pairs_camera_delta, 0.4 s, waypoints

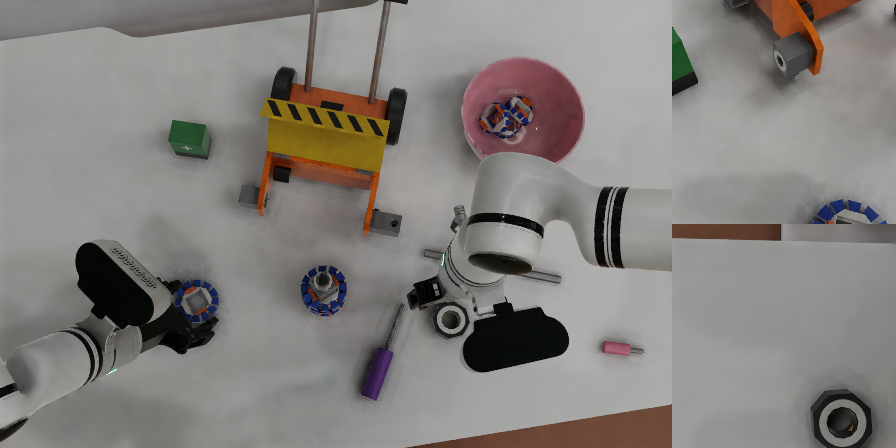R 131 82 934, 0 25 97, -97 22 -6, 58. L -177 100 959, 35 -13 93, 72 67 -18, 58. Camera 975, 0 -25 -97

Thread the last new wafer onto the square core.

R: position x=+0 y=+0 z=+0 grip=+1 | L: position x=+7 y=-5 z=+5 rotation rx=+0.0 ry=+0.0 rz=-0.2 grip=-40
